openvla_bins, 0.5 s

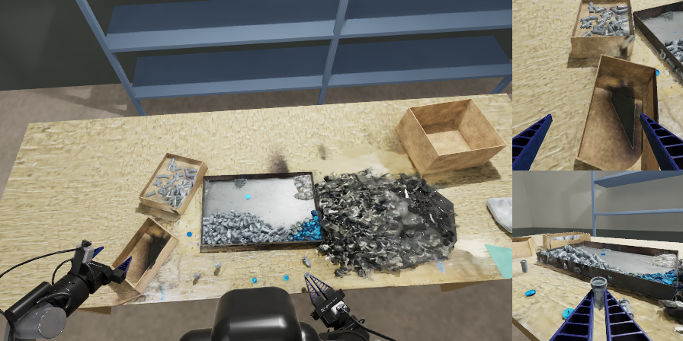R 169 345 990, -59 -75 31, 81 -53 26, 13. L -446 263 977, 27 -39 88, 95 25 -19, 103. Camera 1105, -2 -48 -88

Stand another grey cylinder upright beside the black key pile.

133 139 136 120 147 150 21 128 128 128 128 128 128 255
